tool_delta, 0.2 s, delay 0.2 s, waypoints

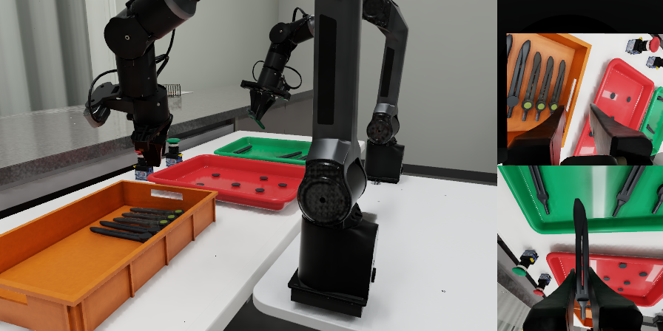R 22 153 1076, -34 91 -23, 85 20 -49, 12. L -165 166 685, -6 91 42, 5 -42 91, 31. Camera 293, 0 27 96, 100 0 0

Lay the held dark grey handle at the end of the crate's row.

R422507482517461490488 L455572504475470476501
